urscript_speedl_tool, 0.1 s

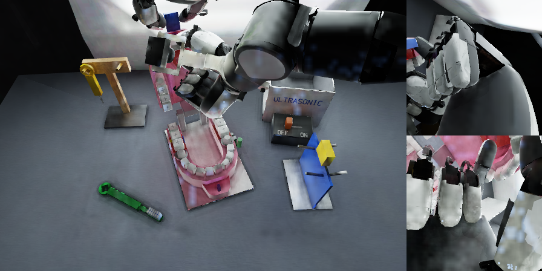R -48 281 393, -30 -4 95, 1 -100 -4, 31, tips 39 100 69, 40 45 76, 25 72 4, 39 72 -9, 54 69 -26. L -70 249 444, 0 100 1, 95 0 31, 23, tips 31 -92 68, 31 -44 70, 17 -69 6, 32 -69 -7, 46 -70 -20. Camera 485, -4 81 59, 100 5 0

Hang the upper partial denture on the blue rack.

speedl(in_tool([0.000, -0.001, 0.016, 0.00, 0.00, 0.00]), a=5) # right
rq_move(184) # right
set_thumb([0.000, 0.000, 0.000]) # right
set_index([0.000, 0.000, 0.000]) # right
set_middle([0.000, 0.000, 0.000]) # right
set_ring([0.000, 0.000, 0.000]) # right
set_little([0.000, 0.000, 0.000]) # right
speedl(in_tool([0.000, 0.000, 0.000, 0.00, 0.00, 0.00]), a=5) # left
rq_move(255) # left
set_thumb([0.000, 0.000, 0.000]) # left
set_index([0.000, 0.000, 0.000]) # left
set_middle([0.000, 0.000, 0.000]) # left
set_ring([0.000, 0.000, 0.000]) # left
set_little([0.000, 0.000, 0.000]) # left
